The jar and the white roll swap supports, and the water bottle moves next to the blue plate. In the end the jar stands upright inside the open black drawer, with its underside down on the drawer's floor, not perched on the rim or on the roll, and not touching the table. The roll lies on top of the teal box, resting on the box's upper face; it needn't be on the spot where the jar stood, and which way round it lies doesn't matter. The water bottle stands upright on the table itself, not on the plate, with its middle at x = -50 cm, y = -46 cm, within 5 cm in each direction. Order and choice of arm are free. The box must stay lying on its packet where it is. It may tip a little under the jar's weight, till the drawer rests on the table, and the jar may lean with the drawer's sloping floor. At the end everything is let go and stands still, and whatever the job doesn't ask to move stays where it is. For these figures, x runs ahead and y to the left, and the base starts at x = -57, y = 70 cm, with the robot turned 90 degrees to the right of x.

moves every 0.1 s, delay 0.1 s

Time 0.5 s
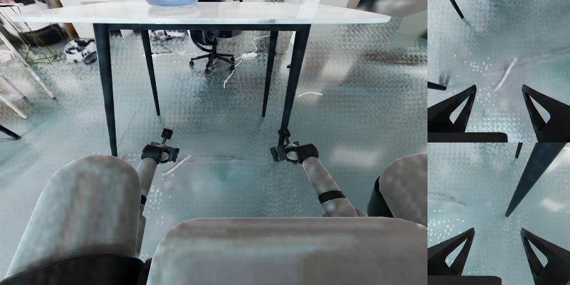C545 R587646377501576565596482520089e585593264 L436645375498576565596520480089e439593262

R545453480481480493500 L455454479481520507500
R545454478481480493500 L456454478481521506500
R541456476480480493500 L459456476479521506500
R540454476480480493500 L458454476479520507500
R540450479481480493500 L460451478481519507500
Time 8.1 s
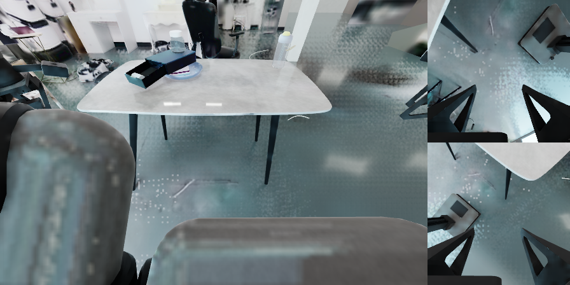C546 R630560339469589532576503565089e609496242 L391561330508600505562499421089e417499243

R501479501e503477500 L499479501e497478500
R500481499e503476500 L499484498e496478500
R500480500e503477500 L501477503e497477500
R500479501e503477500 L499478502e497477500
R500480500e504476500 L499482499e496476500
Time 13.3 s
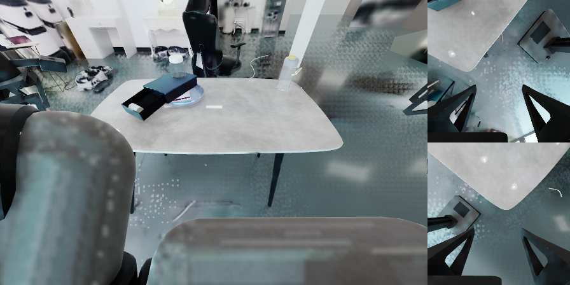C546 R630556338470589533576501565089e608494241 L391558331507600506562500421089e416497243

B520502500
B519502500
B519502500
B519502500
B519502500
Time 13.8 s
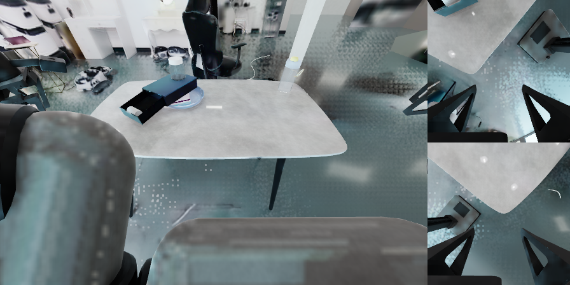C545 R631556339471589534576501564089e608494242 L392558333507600506561500421089e417496245

B519502500
B519502500
B519502500
B519502500
B519502500
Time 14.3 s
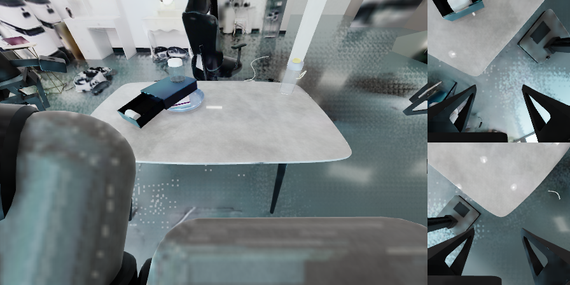C546 R632556340470589533576501565089e610494242 L393558332507600506562500422089e419497244

B519503500
B519503500
B519503500
B520502500
B520502500
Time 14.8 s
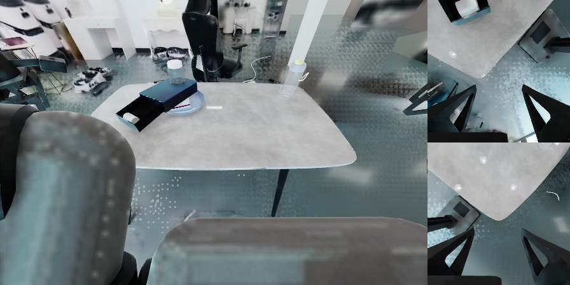C546 R629557339470589533576501565089e607495242 L390559332507600506562500421089e416498244

B520502500
B519502500
B519502500
B519502500
B519502500
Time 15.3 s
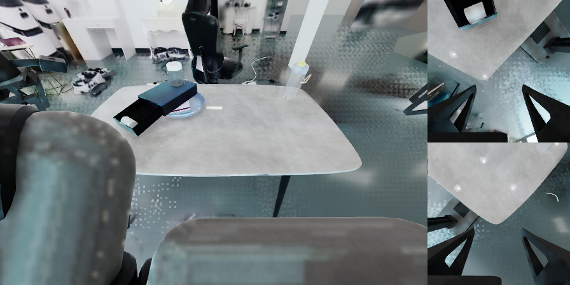C546 R632556339470589533576501565089e610494242 L393558332507600506562500421089e418497244

B519502500
B519502500
B519502500
B519502500
B519502500
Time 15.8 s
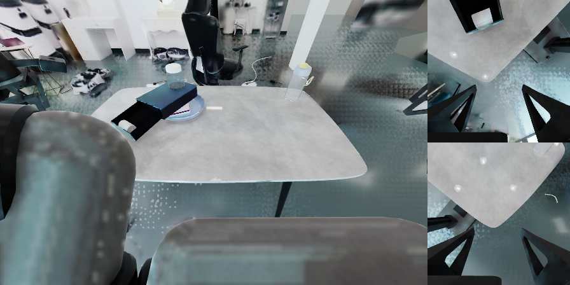C546 R632561337471589534576501565089e609499239 L393563330507600506562500421089e418502242

B519503500
B519503500
B519503500
B519502500
B519502500
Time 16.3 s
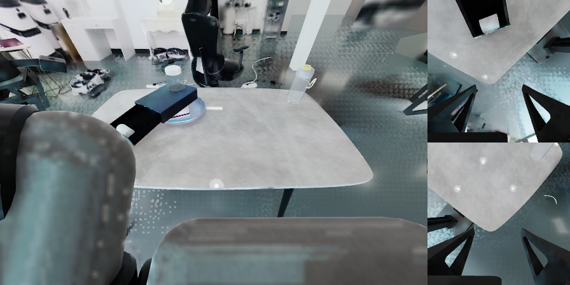C546 R635556344470589534576501565089e612494247 L395558337507600506562500421089e421497249

B519502500
B519502500
B519502500
B519502500
B519502500
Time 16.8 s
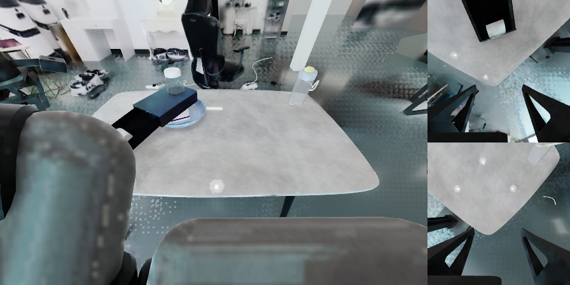C546 R633555336471589534577501564089e610493239 L394557330507600506561500421089e419496242

B519502500
B519502500
B519502500
B519502500
B519503500
